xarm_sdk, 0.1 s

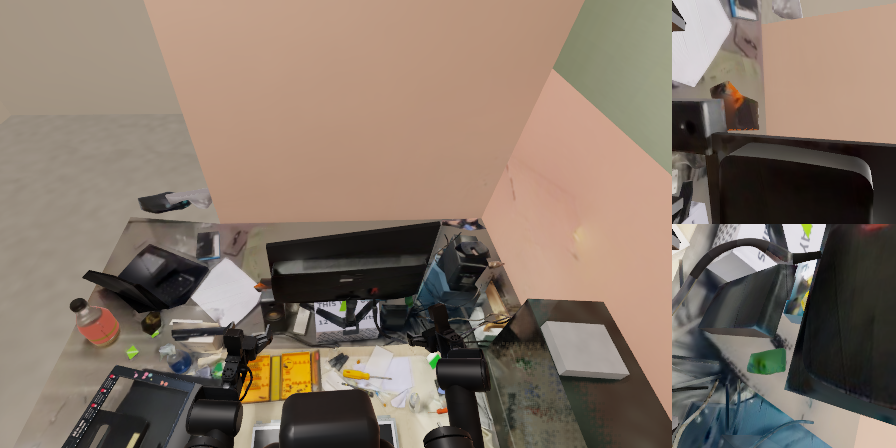R 457 -329 166, 70 23 -68, 33 -94 2, 107. L 464 229 232, 96 -12 -24, -12 -99 0, 107. Camera -58 -2 1253, 68 -4 -73, -4 -100 2
right.set_servo_cartesian([456.8, -329.1, 165.6, 178.2, -47.1, 20.4])
right.set_gripper_position(850)
left.set_servo_cartesian([463.5, 228.7, 232.2, -179.5, -75.9, -7.6])
left.set_gripper_position(850)

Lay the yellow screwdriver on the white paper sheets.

right.set_servo_cartesian([442.0, -357.5, 151.2, 177.6, -42.8, 23.8])
